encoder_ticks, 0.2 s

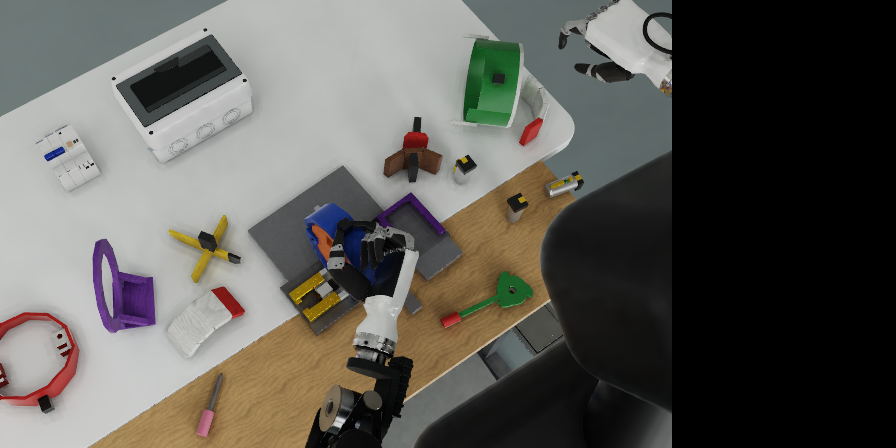R joints -13 -65 80 98 -100 -15 -5, 437 -396 265, 31 59 -74, 78 30 56, 31, tips -112 113 151, -125 168 165, -106 114 121, -122 112 104, -143 110 95. L joints -9 -6 -38 -70 -83 -12 26, 400 0 199, 99 14 -7, 14 -99 -8, 16, tips 48 117 186, 51 170 197, 52 125 145, 71 130 131, 93 133 126. Camera 27 244 1173, 36 -22 -91, -52 -85 0
1895,1312,2959,3163,911,1881,1997,31,-112,113,151,-125,168,165,-106,114,121,-122,112,104,-143,110,95,1949,1981,1610,1249,1100,1911,2348,16,48,117,186,51,170,197,52,125,145,71,130,131,93,133,126

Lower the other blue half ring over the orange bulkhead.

1895,1312,2959,3163,911,1881,1997,35,-112,113,151,-125,167,165,-106,114,121,-122,112,104,-143,110,95,1919,1994,1661,1266,1048,1870,2357,0,48,117,186,51,169,197,52,125,145,71,130,131,93,133,126
